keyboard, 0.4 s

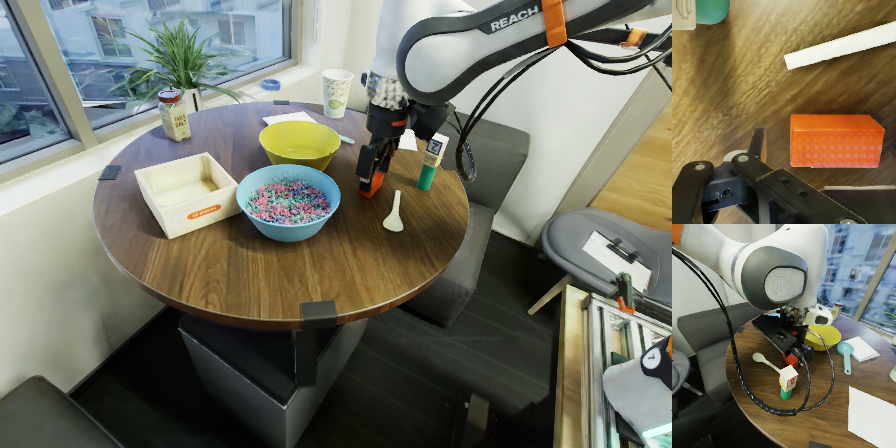R 116 372 568, 1 100 0, -50 0 -87, 88. Camera 394, 6 66 75, 100 -10 0

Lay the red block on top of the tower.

> s1 x1
